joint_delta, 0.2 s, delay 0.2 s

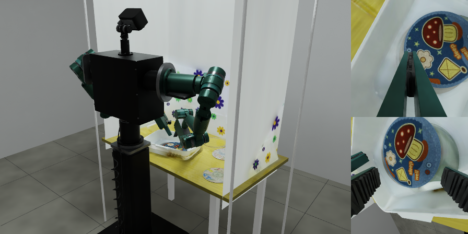R joints 125 -109 50 58 13 -61 -94, 398 59 96, 25 51 -82, -37 -73 -57, 80. L joints 57 78 -51 -77 -33 69 6, 476 196 84, 27 -39 -88, -82 -58 1, 0. Camera -992 -1085 917, 72 60 -34, 64 -77 0

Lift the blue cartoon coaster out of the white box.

R520521443478538519539499 L500509507524505489504500
